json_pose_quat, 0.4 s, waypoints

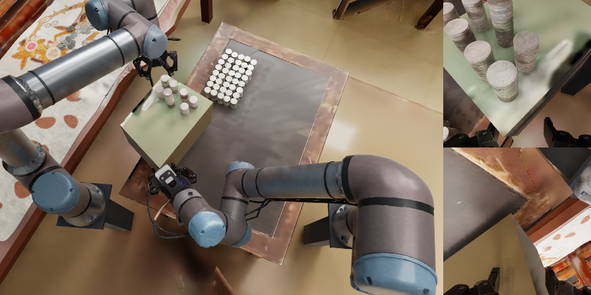R 97 173 135, 62 54 -57, -41 84 34, 58. L 399 220 146, -44 -14 -89, -27 96 -2, 58. Camera -155 -18 1036, 35 2 -94, 8 -100 1
{"right": {"position": [0.097, 0.173, 0.135], "rotation": [0.387, -0.124, 0.879, 0.250], "gripper": 0.058}, "left": {"position": [0.399, 0.220, 0.146], "rotation": [0.233, 0.129, -0.963, 0.043], "gripper": 0.058}}

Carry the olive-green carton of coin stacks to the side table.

{"right": {"position": [0.072, 0.111, 0.133], "rotation": [0.392, -0.118, 0.877, 0.253], "gripper": 0.021}, "left": {"position": [0.368, 0.158, 0.138], "rotation": [0.237, 0.128, -0.962, 0.043], "gripper": 0.021}}
